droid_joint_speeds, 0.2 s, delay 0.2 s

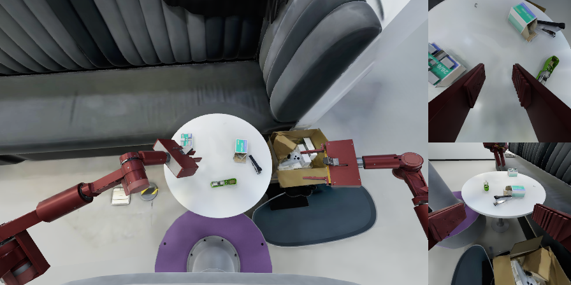R joints 117 -46 -97 -74 107 86 -102, 405 -353 127, 7 88 -47, 100 -8 1, 92. L joints 48 68 -27 -103 -27 55 -19, 450 76 86, 27 -54 -79, -73 -66 20, 35. Base. Head 0 69. Camera 225 -1 824, 36 0 -93, 0 -100 0

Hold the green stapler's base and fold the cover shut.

[0.00, 0.00, 0.00, 0.00, 0.00, 0.00, 0.00, 0.00, -0.08, -0.38, 0.60, 0.12, -0.65, -1.25, 1.24, 0.57, 0.000, 0.000, 0.00, 0.00, 0.00]
